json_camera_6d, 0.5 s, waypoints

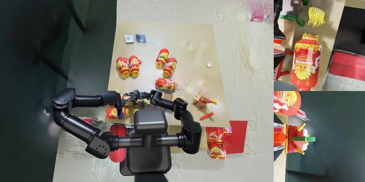R -119 64 1228, -97 11 23, -4 -95 32, 33. L -133 130 1104, 1 32 95, -98 21 -6, 25. Camera 1326, -1 -32 -95
{"right": {"position": [-0.119, 0.064, 1.228], "rotation": [-0.251, -0.301, -0.920, -0.036, -0.947, 0.320], "gripper": 0.033}, "left": {"position": [-0.133, 0.130, 1.104], "rotation": [0.218, 0.924, -0.315, -0.976, 0.209, -0.061], "gripper": 0.025}}

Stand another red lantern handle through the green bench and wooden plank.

{"right": {"position": [-0.078, 0.055, 1.211], "rotation": [-0.248, -0.298, -0.922, -0.033, -0.948, 0.316], "gripper": 0.035}, "left": {"position": [-0.133, 0.129, 1.104], "rotation": [0.218, 0.924, -0.316, -0.976, 0.209, -0.063], "gripper": 0.025}}
